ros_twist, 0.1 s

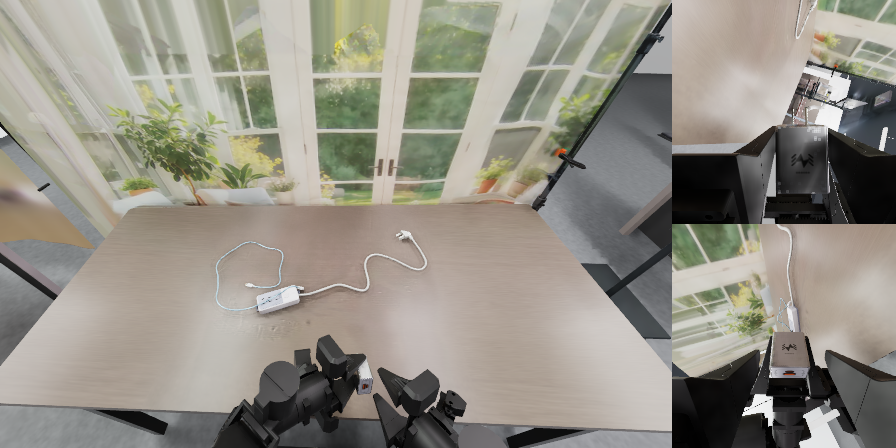R 236 -87 138, 75 59 -28, -38 4 -92, 63. L 270 -48 125, 52 -81 -27, 38 -6 92, 38. Camera 92 -4 693, 72 2 -70, 4 -100 1

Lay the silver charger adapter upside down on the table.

right_twist: {linear: {x: 0.018, y: 0.056, z: -0.008}, angular: {x: 0.06, y: 0.07, z: 0.18}}
right_gripper: {position: 0.065}
left_twist: {linear: {x: 0.000, y: 0.000, z: 0.000}, angular: {x: 0.00, y: 0.00, z: 0.00}}
left_gripper: {position: 0.026}
